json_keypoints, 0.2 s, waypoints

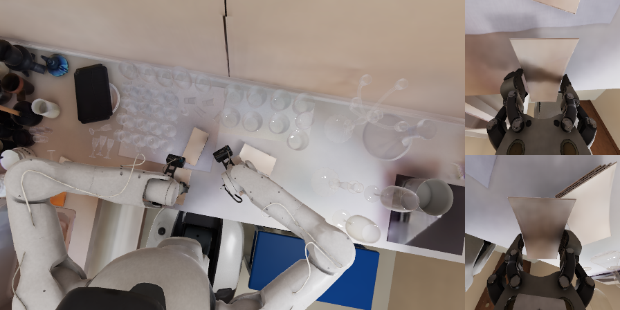R 363 -166 65, 1 -1 -100, 66 -75 1, 74. L 272 71 46, 1 -2 -100, -4 -100 2, 69. Camera 390 -136 1071, 5 1 -100, 18 -98 0
{"right": {"points": [361.8, -165.2, 184.6, 331.6, -130.6, 64.2, 393.4, -201.4, 65.0]}, "left": {"points": [271.6, 73.0, 165.6, 270.4, 26.7, 46.4, 274.1, 115.4, 45.0]}}

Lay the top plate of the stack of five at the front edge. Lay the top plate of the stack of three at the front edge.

{"right": {"points": [328.1, -137.5, 179.8, 311.5, -106.9, 59.8, 345.6, -168.1, 59.9]}, "left": {"points": [262.7, 113.3, 151.7, 263.1, 78.4, 31.6, 262.9, 148.4, 31.7]}}
